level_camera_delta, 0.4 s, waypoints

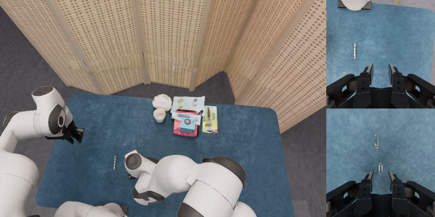R -127 1142 163, -1 100 0, 87 1 50, 27. L -428 911 282, 1 96 -27, -100 1 -2, 29. Camera 1185, 0 90 45, 100 0 0

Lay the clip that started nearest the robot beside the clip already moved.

R492525503500501499501 L500500500500500500500
